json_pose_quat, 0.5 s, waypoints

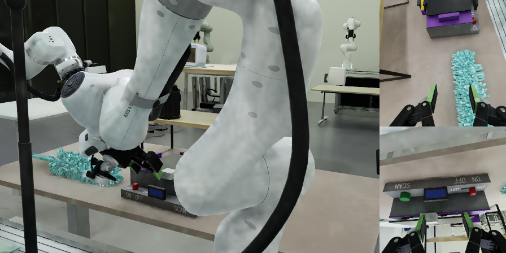R 228 -48 98, 66 -8 -74, 12 99 0, 70. L 388 264 175, -7 -58 -81, -99 12 0, 60. Camera -639 -652 458, 85 47 -22, 49 -87 0
{"right": {"position": [0.228, -0.048, 0.098], "rotation": [0.358, 0.056, 0.932, -0.022], "gripper": 0.070}, "left": {"position": [0.388, 0.264, 0.175], "rotation": [0.231, 0.633, -0.711, 0.204], "gripper": 0.060}}

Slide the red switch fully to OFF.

{"right": {"position": [0.235, 0.026, 0.117], "rotation": [0.250, 0.039, 0.967, -0.012]}, "left": {"rotation": [0.230, 0.632, -0.711, 0.203]}}
